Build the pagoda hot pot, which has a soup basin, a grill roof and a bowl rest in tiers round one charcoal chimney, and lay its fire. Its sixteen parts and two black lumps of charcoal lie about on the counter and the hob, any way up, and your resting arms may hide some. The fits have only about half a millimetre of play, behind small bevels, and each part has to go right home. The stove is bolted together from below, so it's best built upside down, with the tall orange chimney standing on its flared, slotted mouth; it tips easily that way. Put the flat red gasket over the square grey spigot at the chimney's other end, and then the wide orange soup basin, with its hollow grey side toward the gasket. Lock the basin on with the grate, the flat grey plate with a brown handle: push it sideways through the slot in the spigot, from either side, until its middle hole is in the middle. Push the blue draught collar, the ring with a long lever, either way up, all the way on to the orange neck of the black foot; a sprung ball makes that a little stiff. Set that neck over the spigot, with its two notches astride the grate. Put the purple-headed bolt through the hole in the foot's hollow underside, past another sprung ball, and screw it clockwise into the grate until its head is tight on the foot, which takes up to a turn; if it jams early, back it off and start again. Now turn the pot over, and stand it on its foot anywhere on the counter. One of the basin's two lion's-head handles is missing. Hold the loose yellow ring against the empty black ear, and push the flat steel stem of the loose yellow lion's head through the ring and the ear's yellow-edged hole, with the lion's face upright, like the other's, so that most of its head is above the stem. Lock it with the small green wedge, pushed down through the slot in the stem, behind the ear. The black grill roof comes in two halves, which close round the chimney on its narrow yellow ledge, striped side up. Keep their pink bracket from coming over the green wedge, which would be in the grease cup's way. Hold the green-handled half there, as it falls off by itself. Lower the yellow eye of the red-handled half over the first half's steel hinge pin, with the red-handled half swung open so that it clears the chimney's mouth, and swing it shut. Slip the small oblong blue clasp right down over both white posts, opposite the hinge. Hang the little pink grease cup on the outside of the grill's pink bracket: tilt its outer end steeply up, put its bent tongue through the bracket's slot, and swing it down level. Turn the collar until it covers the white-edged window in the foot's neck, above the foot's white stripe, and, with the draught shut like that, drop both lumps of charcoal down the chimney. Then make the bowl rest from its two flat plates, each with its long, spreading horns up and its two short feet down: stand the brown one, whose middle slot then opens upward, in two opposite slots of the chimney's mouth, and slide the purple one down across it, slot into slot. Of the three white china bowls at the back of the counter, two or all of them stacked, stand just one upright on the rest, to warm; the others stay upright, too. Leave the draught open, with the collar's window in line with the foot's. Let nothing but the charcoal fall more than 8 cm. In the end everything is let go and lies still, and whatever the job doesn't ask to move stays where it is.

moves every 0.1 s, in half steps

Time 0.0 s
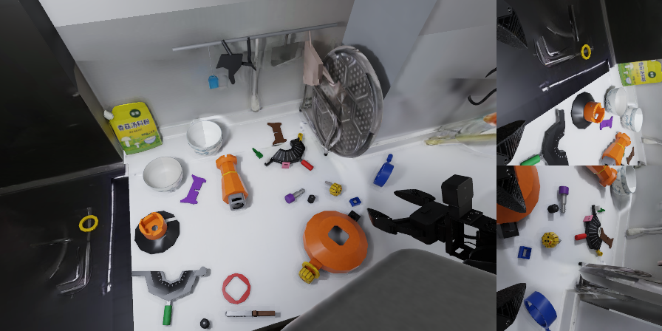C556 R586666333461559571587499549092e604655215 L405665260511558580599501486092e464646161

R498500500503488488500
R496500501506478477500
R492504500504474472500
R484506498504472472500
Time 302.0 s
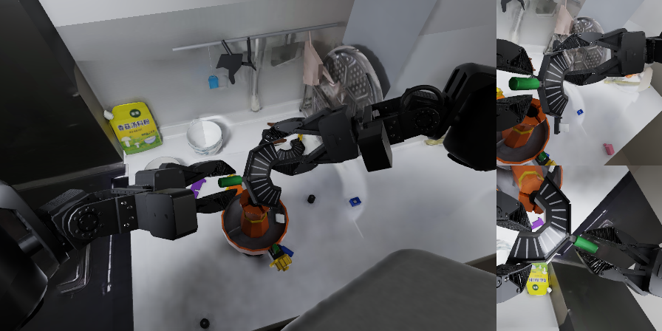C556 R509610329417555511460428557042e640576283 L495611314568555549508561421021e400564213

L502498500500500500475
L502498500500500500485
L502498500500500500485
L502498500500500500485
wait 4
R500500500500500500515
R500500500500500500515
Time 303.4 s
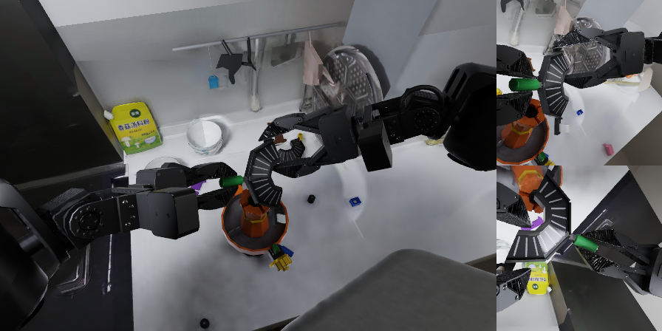C556 R508610329417554512461428557056e641576282 L495610314568555549507561421017e400564213

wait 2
R524486495
R547472493
R558460497
R556460497
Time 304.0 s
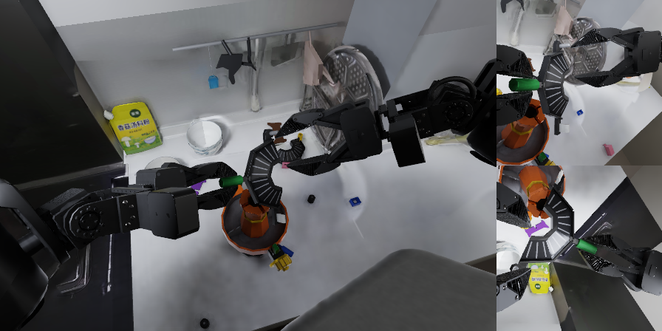C556 R517605328417555511460428557056e645577277 L495610314568555549507561421017e400564213

R533474500
R510488500
hold
hold
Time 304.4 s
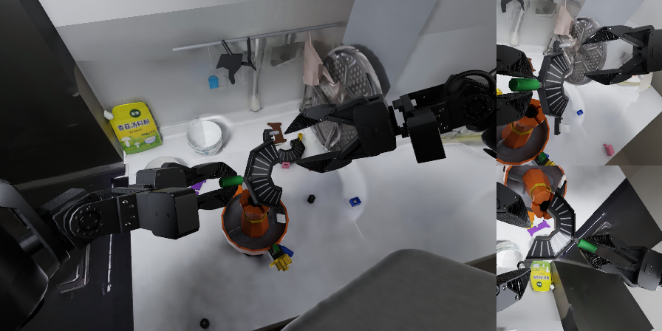C556 R520603327417554511461428557056e647577274 L495610314568555549507561421017e400564212

hold
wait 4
R500502502494504499487 L491494494499498496490
R501504502489508495487 L482490488496496491490
R500502500489508495490 L479486485493496488490
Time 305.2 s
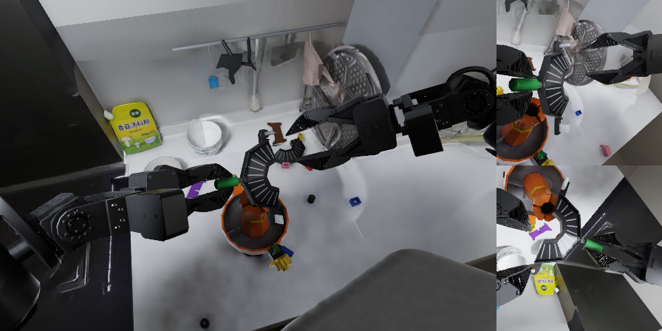C556 R521603328418556512462432563046e647577274 L493609313569553549511559420017e399567209

R498500500491508496500 L479484485493496488490
R498502500491508496500 L478484487495494488490
R499502498494504499500 L488488491497496493490
R500506502492506498500 L488496489496498493490
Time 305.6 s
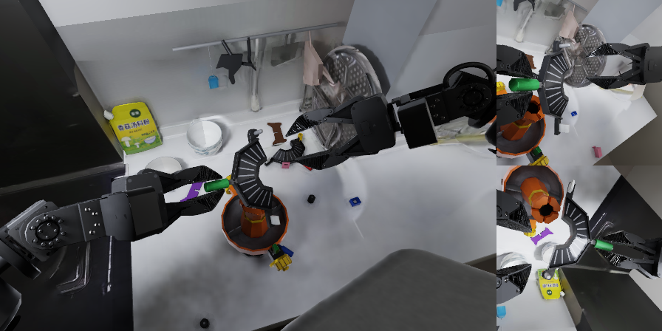C556 R521604328420559512464437569044e646575275 L489608311571550549518555418017e398574204

R503510505489510495500 L481504485493498488490
R501508504487510495500 L477506486491494486490
R501508504487510495500 L476506488491494486490
R501506504493508496500 L486502489494498490490
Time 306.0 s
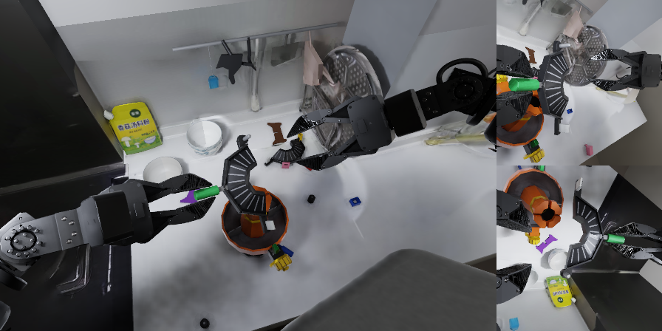C556 R522606329424563513468445577044e645574277 L485609308574547549525548416017e397582199

R501506504495506497500 L488510491496498493490
R501508506492506498500 L485516492496498493490
R502510509492508498500 L486524490494496490490
R504512511493508496500 L486524490494496490490
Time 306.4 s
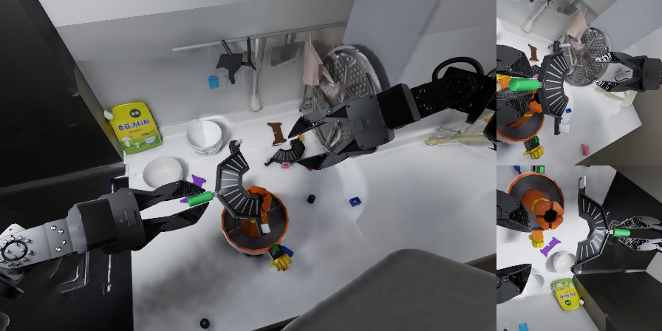C556 R522608330426565513471450582044e644573278 L482612307575544549530544415017e398589196

R503512507493508496500 L486524489492498490490
R503512507493508496500 L486522490492498490490
R501508506494506499500 L489518493496498493490
R500508508494506499500 L491520494497498493490
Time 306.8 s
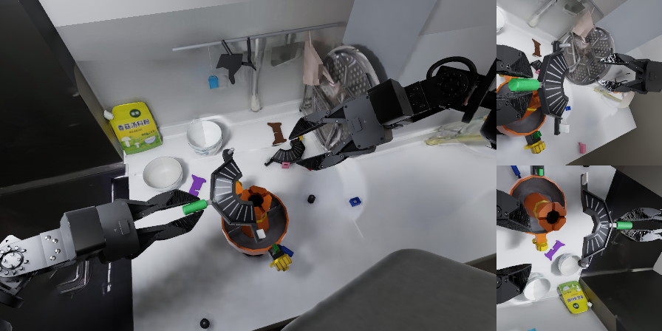C556 R523610331428568513474455585044e643573279 L479617305576542549534539414017e399595192

R504512511495508497500 L493522494496500493490
R504514509495508497500 L491526494494500492490
R504514509493508496500 L491528494496498493490
R504516511493508496500 L491528494496498493490
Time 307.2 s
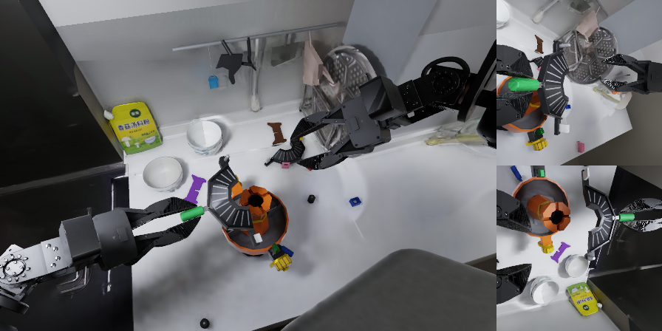C556 R524613333430570514478460589044e642572280 L477622304578540549537534414017e400598190

R504514511494508499500 L491528494494498492490
R506516510492508498500 L491526494493498494490
R504514507495504497500 L495518495497500495490
R502514509495504497500 L497518495497500495490
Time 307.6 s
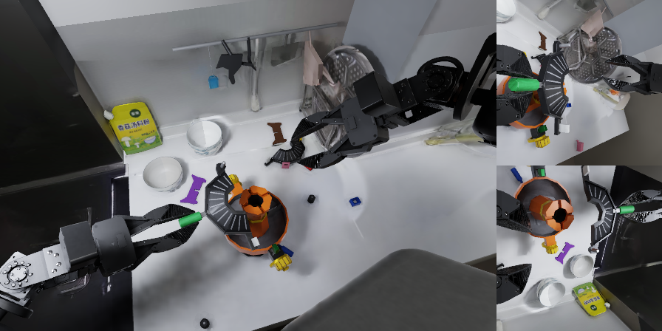C556 R525615335432572514481464591044e641572281 L476627303579538549539530413017e401600188

R506520510495508497500 L495526495495500495490
R505522512493510496500 L495530495496500493490
R506522510493508496500 L495530495494498492490
R505520512493508496500 L493530496494498492490
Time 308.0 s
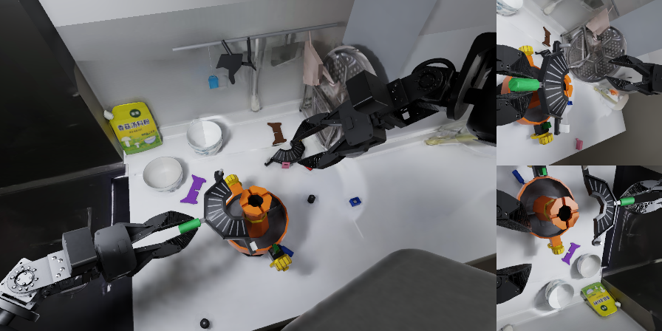C556 R526619337435574515486469594044e639571283 L475632303580536548541525412017e401602187

R507522512493508496500 L495526497496500493490
R505522512495508497500 L495528497495498495490
R504516507494506499500 L497520497
R504518507494506499500 L499520498495500495490
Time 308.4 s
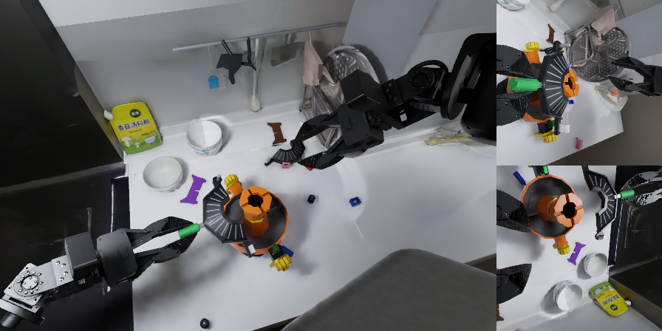C556 R528622339436576515490473596044e638571284 L474637302581535548543521412017e401602187

R505522512495508497500 L500524500496500493490
R507526512493508496500 L500530500494498492490
R507524514493508496500 L502528500494498492490
R509526514493510496500 L502528500494500492490e486460532
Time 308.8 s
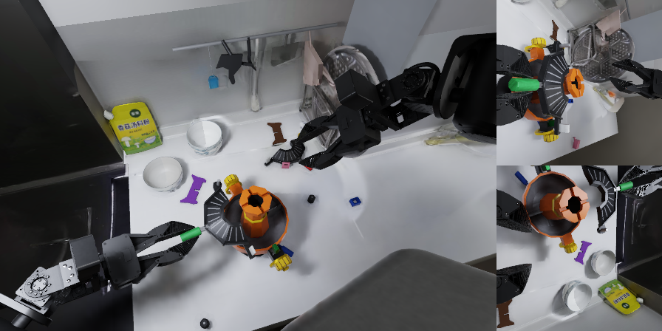C556 R529626341439578515496478597044e637571285 L474643302582531548545515412017e400599190

R507524512495510497500 L502528500494500492490e481440547
R507524512495510497500 L500536498493500494490
R504516507497504497500 L499528494494500499490
R504520509495504497500 L505528495492502498490e495468540
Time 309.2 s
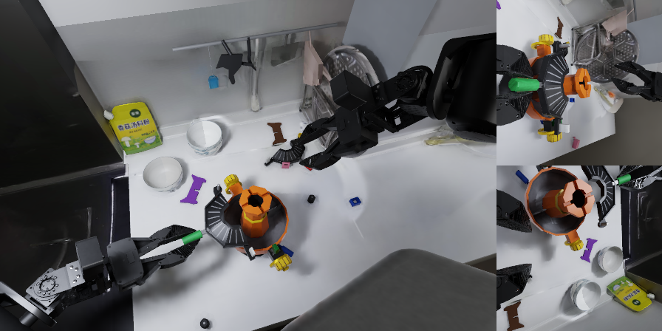C556 R530629343441579516500481598044e636571287 L474648303583530548547511412017e397589200

R507524514493508496500 L515514506494500490490
R509530514493512496500 L519524507492502492490
R509528514495512497500 L518526504491500494490
R509530514493510496500 L515524506493500494490e501508531
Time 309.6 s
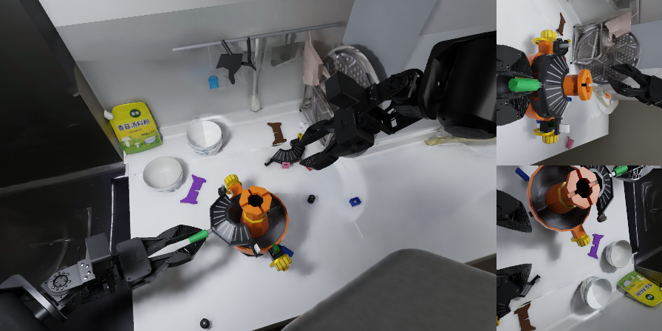C556 R532634346444581516507485599044e634572288 L477652304584527547548503412017e397584210

R510530517493510496500 L517518506494500492490e503514530
R507522512495508497500 L513510507496500493490
R508522510495508497500 L508504502
R507526514495508497500
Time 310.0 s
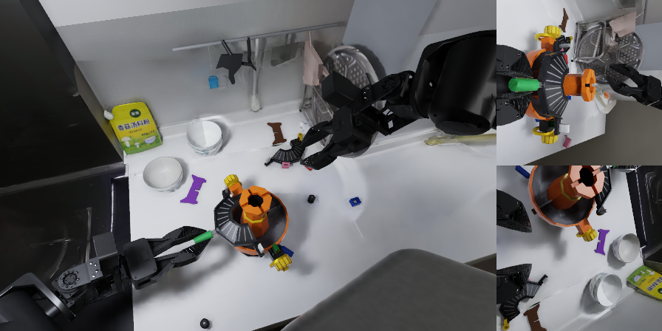C556 R534638349447583516513489599044e632572290 L478655305585526546548499412017e397585214

R511530515495510495500 L501496502
R511530515493510494500 L501496502
R509528514493510496500 L501496502
R509528514495512497500
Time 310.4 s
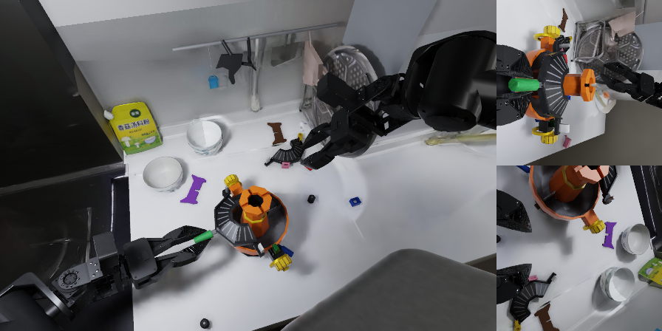C556 R536643352451585517520493598044e630573292 L478654305585526546548499412017e397585214

R508524510495508497500
R508524510495508497500
R509526514495510497500
R511530515495512495500
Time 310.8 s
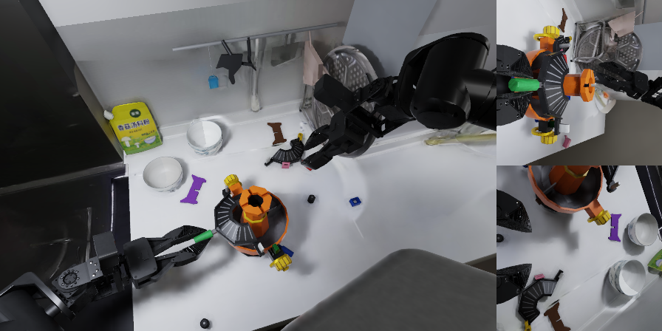C556 R537647354454587517526495596044e628574294 L478654305585526546548499412017e397585214

R511530515495512495500
R509528514495510497500 Le499508494
R509528514495510497500 Le499508494
R508522510495508497500
